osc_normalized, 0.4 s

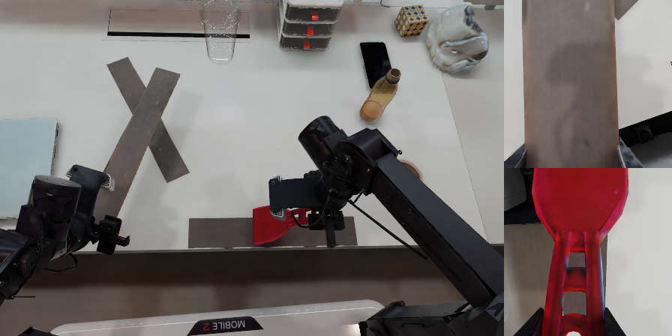R 225 -179 134, -1 8 -100, 100 -5 -1, 36. L 233 216 132, 45 -17 -87, -35 -94 0, 57. Camera -3 10 859, 41 -10 -91, -8 -99 7

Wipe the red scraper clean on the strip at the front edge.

[0.004, 0.000, -0.007, 0.006, -0.002, 0.001, 0.54, 0.000, 0.000, 0.000, 0.000, 0.000, 0.000, -0.01]
